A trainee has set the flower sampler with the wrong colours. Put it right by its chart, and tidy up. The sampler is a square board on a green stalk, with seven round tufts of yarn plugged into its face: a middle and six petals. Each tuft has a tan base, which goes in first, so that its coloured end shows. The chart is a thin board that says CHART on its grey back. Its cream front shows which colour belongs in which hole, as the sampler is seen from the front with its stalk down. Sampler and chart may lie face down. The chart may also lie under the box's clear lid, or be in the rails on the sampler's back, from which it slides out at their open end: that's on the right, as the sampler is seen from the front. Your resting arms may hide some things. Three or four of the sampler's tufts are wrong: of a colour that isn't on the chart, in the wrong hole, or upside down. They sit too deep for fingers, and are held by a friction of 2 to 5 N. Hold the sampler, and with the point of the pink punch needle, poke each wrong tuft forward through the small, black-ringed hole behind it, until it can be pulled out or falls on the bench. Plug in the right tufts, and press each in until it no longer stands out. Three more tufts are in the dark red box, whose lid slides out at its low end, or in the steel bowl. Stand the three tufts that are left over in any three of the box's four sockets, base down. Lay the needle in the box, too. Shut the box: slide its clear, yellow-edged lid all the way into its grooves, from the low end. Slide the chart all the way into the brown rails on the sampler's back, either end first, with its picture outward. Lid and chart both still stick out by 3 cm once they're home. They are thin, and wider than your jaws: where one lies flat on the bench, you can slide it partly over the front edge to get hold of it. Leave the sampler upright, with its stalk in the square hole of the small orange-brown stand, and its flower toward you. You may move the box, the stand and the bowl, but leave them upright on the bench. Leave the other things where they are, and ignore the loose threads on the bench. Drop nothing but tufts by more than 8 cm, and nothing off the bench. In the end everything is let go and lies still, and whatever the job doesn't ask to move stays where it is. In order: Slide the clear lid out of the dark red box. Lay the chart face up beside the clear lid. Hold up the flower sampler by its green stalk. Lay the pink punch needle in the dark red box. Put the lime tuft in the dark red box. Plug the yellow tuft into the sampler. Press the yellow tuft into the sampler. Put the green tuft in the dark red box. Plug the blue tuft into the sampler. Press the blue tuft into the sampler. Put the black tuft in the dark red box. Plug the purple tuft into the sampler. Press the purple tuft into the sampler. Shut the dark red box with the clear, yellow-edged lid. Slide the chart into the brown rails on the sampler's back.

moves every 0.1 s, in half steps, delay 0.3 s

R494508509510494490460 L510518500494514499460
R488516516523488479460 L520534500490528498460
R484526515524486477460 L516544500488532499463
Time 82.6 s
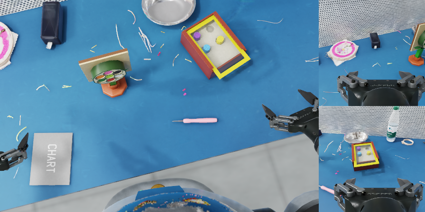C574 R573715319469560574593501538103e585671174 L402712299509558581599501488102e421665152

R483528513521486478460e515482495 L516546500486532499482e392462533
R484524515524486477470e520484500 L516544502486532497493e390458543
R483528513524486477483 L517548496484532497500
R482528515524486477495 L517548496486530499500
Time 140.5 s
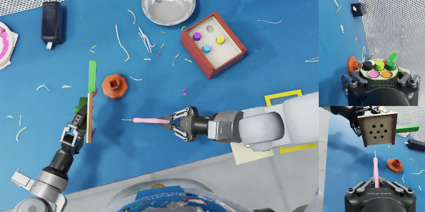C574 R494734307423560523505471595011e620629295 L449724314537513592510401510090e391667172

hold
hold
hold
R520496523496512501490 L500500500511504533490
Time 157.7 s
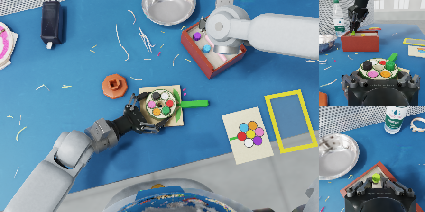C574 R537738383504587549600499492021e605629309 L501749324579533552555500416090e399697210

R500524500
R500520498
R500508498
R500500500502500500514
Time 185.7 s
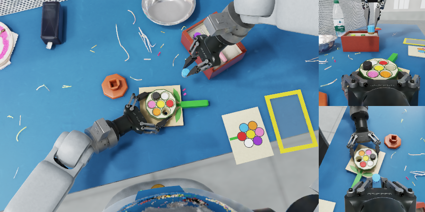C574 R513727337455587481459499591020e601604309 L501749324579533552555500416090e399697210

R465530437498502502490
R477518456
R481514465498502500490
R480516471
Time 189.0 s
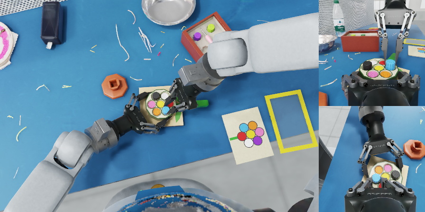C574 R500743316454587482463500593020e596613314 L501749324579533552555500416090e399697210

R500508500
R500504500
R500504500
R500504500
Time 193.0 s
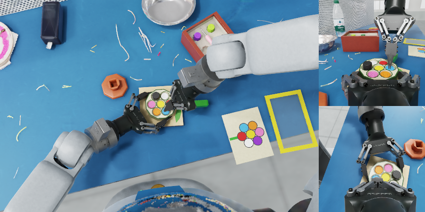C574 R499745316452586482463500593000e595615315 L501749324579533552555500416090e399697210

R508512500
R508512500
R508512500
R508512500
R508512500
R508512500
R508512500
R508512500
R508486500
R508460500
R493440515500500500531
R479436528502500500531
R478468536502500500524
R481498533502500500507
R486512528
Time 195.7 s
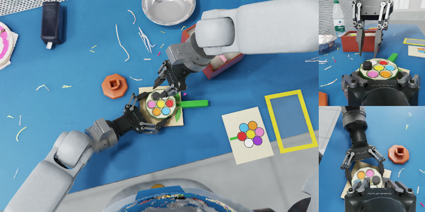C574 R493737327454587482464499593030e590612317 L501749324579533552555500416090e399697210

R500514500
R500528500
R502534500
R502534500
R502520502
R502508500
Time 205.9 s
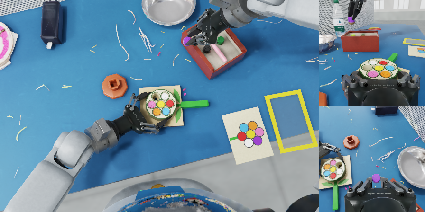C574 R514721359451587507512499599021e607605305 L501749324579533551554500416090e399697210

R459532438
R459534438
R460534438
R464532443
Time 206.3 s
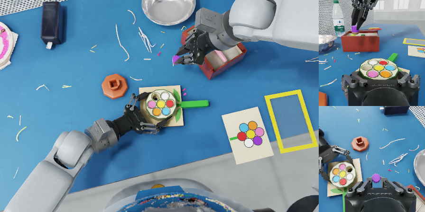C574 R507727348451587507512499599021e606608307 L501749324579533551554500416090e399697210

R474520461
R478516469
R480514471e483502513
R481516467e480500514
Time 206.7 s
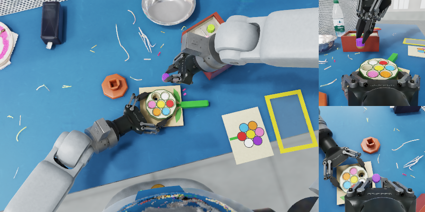C574 R500733337451587507512499599021e604612309 L501749324579533551554500416090e399697210

R485514474
R487510483
R489508483
R491506486
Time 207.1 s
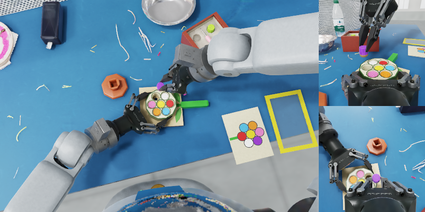C574 R496736332451587506512499599021e601613311 L501749324579533551555500416090e399697210

R490506488
R490506488
R492506488
R492506488
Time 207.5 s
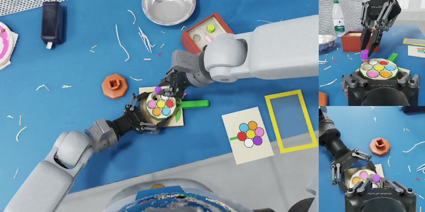C574 R494738330451587506512499599021e599614312 L501749324579533551555500416090e399697210

R493502492e490494506
R497500495e491492504
hold
hold
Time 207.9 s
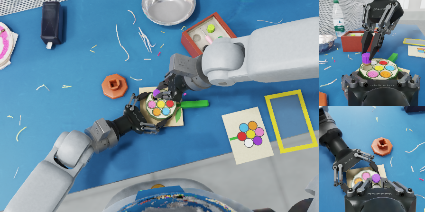C574 R493739328451587506512500599021e599615313 L501749324579533551554500416090e399697210

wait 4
R498504500
R498506500
R500506500
R502504500
R502512500
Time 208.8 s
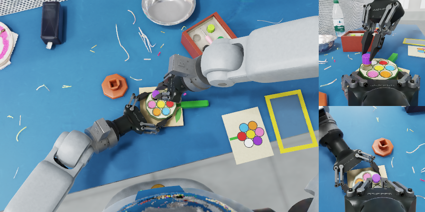C574 R493739328450587506511499599021e598614314 L501749324579533551554500416090e399697210

R500518500
R502520500
R502518500
R502516500
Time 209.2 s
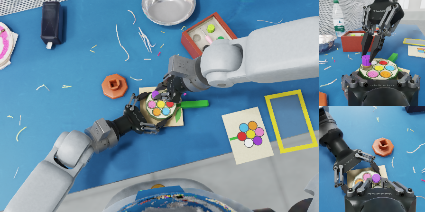C574 R493740328450587506511500599021e597615314 L501749324579533551554500416090e399697210

R500516498
R500514500
R500514500
R500510500
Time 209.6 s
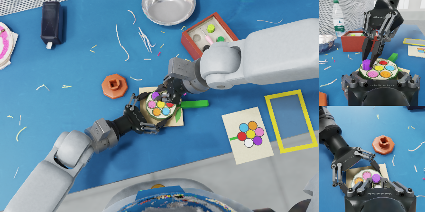C574 R493743328451587506511500599021e596617315 L501749324579533551554500416090e399697210

R500506500
R500506498
R500506498
R500504498
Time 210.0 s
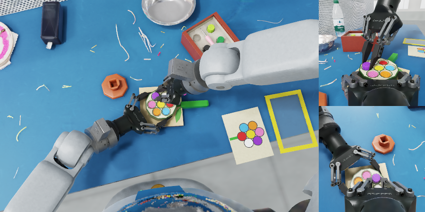C574 R493745328450587506512500599021e596618315 L501749324579533551555500416090e399697210

R500504498
R500504498
R500504498
R500506498
R500504498
R500504498
R500504498
R500504498
R500502498500500500514
R500498498500500500510
R502500498500500500508
R503502497
R503486495
R504468493
R500474498
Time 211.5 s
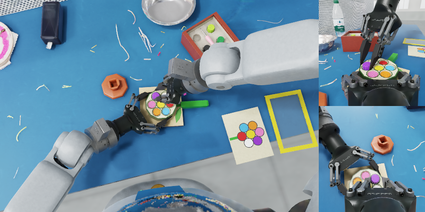C574 R493744329450587507512499599028e596617315 L501749324579533551555500416090e399697210

R498490502
R502500498498500500471
R502502498498500500471
R502500502500500500482
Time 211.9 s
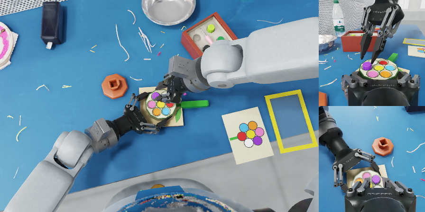C574 R493740328450587506512499599029e597615314 L501749324579533551555500416090e399697210

hold
R502512502
R502520500
R500522498
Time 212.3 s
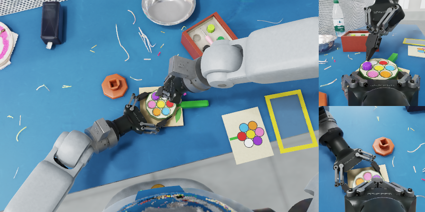C574 R493740327450587506511500599000e597615314 L501749324579533551555500416090e399697210

R500514498
R500512500
R500514498
R500516498
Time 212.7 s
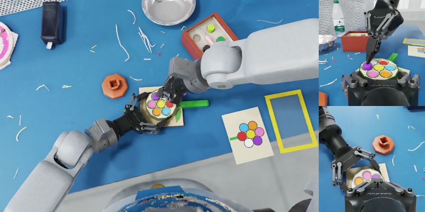C574 R493743328450587506511500599000e597617314 L501749324579533551555500416090e399697210

R501516496
R500516498
R500512498
R503510497
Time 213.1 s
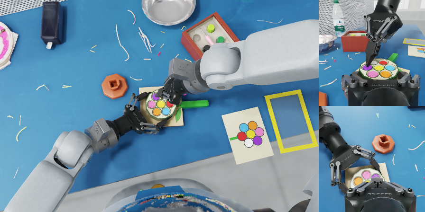C574 R493745328450587506511500599000e596618315 L501749324579533551555500416090e399697210

R505510495
R505510495
R505510495
R505510495
R505510495
R505510495
R505510495
R505510495
R505510495
R505510495
R505510495
R505510495
R510480494500502498534
R511450494502502498534
R531450488516512503527
R551468485527522506508
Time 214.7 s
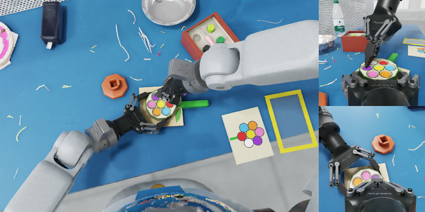C574 R493745328450586506512499599004e597618314 L501749324579533551555500416090e399697210

R564484459523522505500
R560486458523522505500
R560488460525522508500
R560490458523522507500
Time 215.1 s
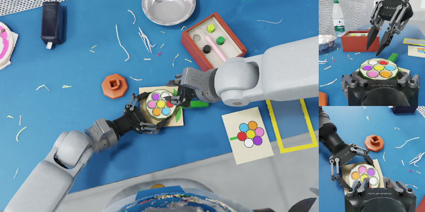C574 R501737328451583525523485596034e607616307 L501749324579533551555500416090e399697210

R564492461523524505500
R562490462523524505500
R562492460523524505500
R564494463523524505500
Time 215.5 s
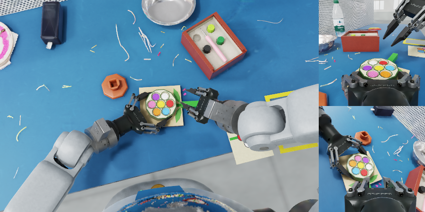C574 R514733324454573551539466585034e619622295 L501749324579533551555500416090e399697210

R566498461524522501500
R566496461527520498500
R562500460526516492500
R560502460527512488500e505568466
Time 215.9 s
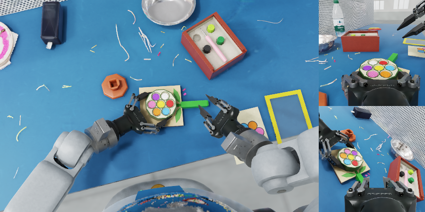C574 R527729320462557572555451568034e625631287 L501749324579533551555500416090e399697210

R551500462526508483500e520568437
R555504463526510477500
R548498468526508475500
R552502467524506473500
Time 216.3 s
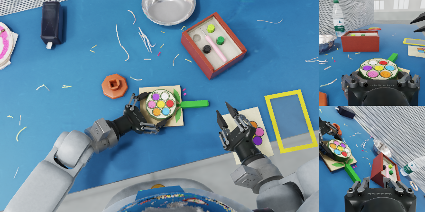C574 R539726314473541587557434548034e626643281 L501749324579533551555500416090e399697210

R552500467524506473500
R552502467524506473500
R552502467524506473500
R552502467524506473500
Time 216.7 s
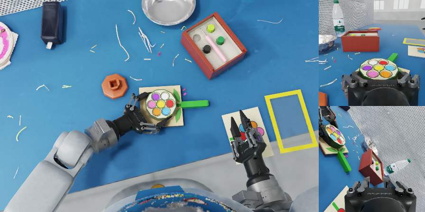C574 R548724308482525595545416530034e632653259 L501749324579533551555500416090e399697210

R548502468524506473500
R548500468524506473500
R550500468524506473500e480506385
R550500468525506471500e472506385
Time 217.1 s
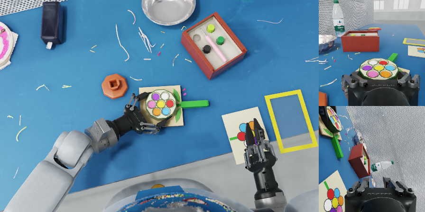C574 R557722303488508599528405511034e633656237 L501749324579533551555500416090e399697210

R552502467525508471500
R550502468526508473500
R554502467526506473500e445508389
R563506465525506471500
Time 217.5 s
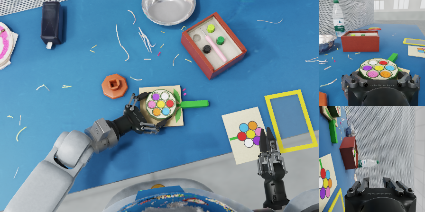C574 R565720297491489599510401490034e629658215 L501749324579533551555500416090e399697210

R571526467509504477500
R570540472496502489500
R561540473495498493500e479494467
R539526482497498495500e473500465
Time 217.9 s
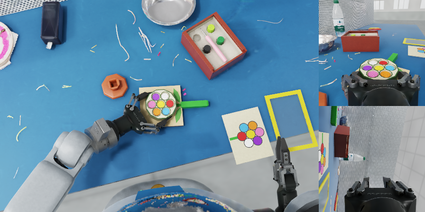C574 R575720291490473596491404472034e619660196 L501749324579533551555500416090e399697210

R540536486487498501500
R544548487478496507500
R544552487476494507500
R541550489478494507500e500484490
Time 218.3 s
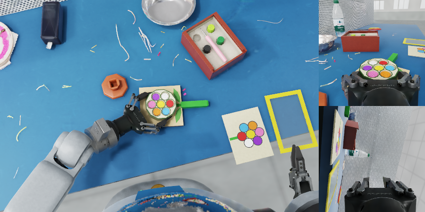C574 R585726287487476596488404475034e616659190 L501749324579533551555500416090e399697210

R541556489475494509500e497490487
R544552487478496507500
R524546493489498504500
R511542498496500501500
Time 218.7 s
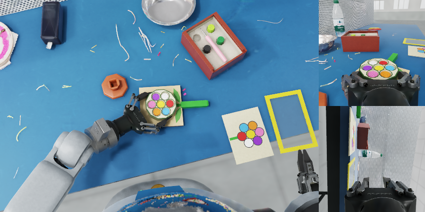C574 R594737285484491598496401491034e618656190 L501749324579533551555500416090e399697210

R500538498
R502530498e474526486
R502524498498498500500e471522481
R506520499
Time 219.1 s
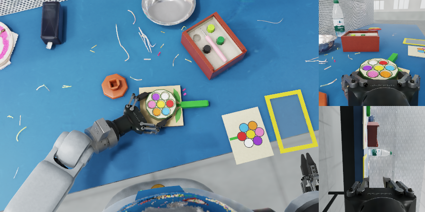C574 R598746284483498599499400498034e617658190 L501749324579533551555500416090e399697210

R506514501
R502514502
R500514500
R498512498e478514487
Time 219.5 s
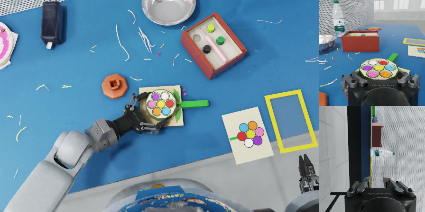C574 R599750284482499598499400499034e613662188 L501749324579533551555500416090e399697210

R498512498498500502500e477512485
R504508499
hold
hold
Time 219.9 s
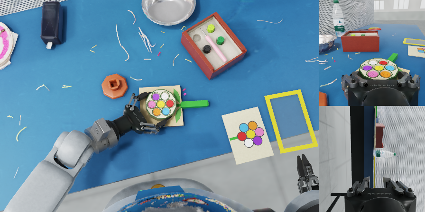C574 R598753284482500598499400499034e611664188 L501749324579533551555500416090e399697210

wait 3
R498502518 L498474500500500502490
R494502536 L498446502502502502490
R491496549 L492426508515508507490
R493494550 L491414521526516510490
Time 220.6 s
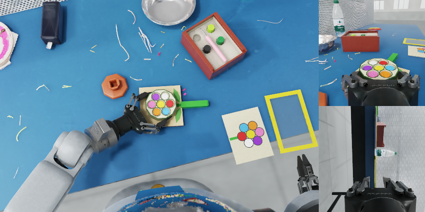C574 R599754284483501598499400501034e609665187 L500749324579534551555500416090e398696210

R495494532 L486422526532518513490
R499494514 L484430527534520514490
R501496504502500500467e488506491 L485436521531522515490
R501496504502500500467e486506489 L485436523531520515490
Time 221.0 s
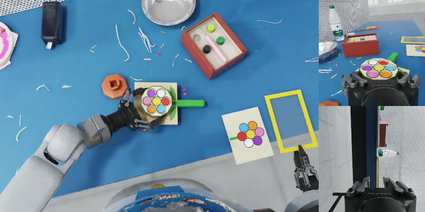C574 R597754292482501598499400501034e609667189 L496741325579537549548512413090e392693212

R504498501500502500479 L487434522531520515490
L485436519533520516490
L485434521533522516490e481484522
L485438519531522515490
